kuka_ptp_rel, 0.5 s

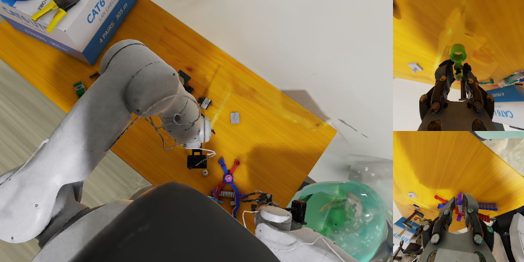R joints 20 -55 -56 -122 126 7 -44, 311 -156 88, 28 8 -96, -82 -50 -28, 16. L joints -26 -92 73 -101 44 -14 -16, 356 181 65, 13 12 -98, -65 76 0, 18. Camera 182 20 1039, 19 16 -97, 63 -78 0

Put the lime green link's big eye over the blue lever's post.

R: GRIP(16.0)
L: PTP_REL {A1 2.02, A2 -5.77, A3 -3.29, A4 6.29, A5 15.74, A6 -4.36, A7 6.17}
L: GRIP(4.3)
